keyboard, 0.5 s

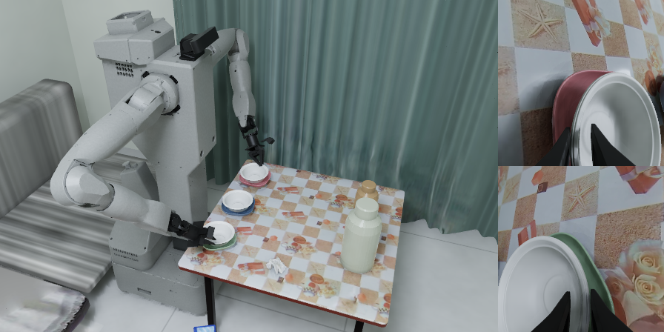R -142 1244 1296, 70 67 25, -21 52 -83, 17. L 58 1245 1837, 33 67 -66, -41 -53 -74, 17. Camera 1303, 0 56 83, 100 0 0

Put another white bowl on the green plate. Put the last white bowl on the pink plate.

R> a23 r40 s9 z73 L> a10 r45 w22 l1 z73
